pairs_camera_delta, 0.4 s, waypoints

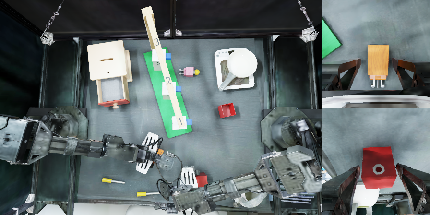R 151 299 779, 41 7 91, -9 -99 12, 64. L -23 186 813, 36 21 91, -32 94 -9, 57. Camera 851, -5 -11 -99

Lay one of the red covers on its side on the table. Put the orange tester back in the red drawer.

R: position x=+1 y=+0 z=+2 rotation rx=+0.0 ry=+0.1 rz=+0.0 grip=-25 | L: position x=+2 y=+2 z=+3 rotation rx=-0.3 ry=-0.2 rz=+0.4 grip=-31
